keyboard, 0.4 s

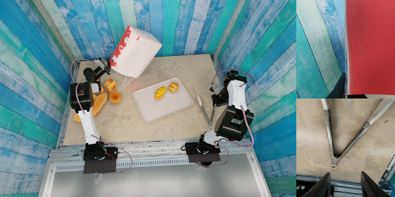R 394 844 430, 0 100 -1, 96 1 27, 34. L -245 757 725, 72 -22 66, 70 29 -66, 3. Camera 980, -2 87 49, 100 2 0

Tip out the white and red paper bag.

L> d42 r4 w17 i1 e4 l1 x3
